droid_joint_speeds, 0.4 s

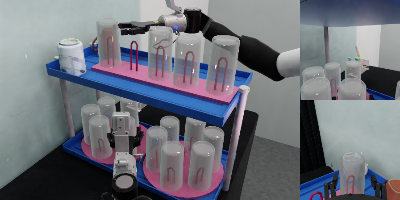R joints 56 25 -29 -72 44 26 36, 651 -61 426, 59 81 0, 81 -59 0, 70. L joints -33 35 50 -68 -50 -14 -30, 579 35 136, 57 -82 -1, -83 -57 0, 71. Camera 165 589 631, 44 -75 -49, -86 -50 0

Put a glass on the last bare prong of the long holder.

[-0.05, 0.07, 0.03, -0.03, 0.01, -0.01, 0.04, 0.00, -0.03, -0.05, 0.01, 0.05, 0.01, 0.00, 0.00, 0.00]
